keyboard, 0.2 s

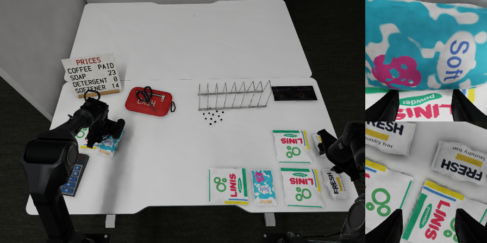R 464 718 245, 21 98 7, 33 0 -94, 51. L -352 830 397, -28 96 6, -22 -1 -97, 52. Camera 861, -2 88 48, 100 2 0

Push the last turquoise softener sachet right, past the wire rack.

L> d13 f5 s3 q1
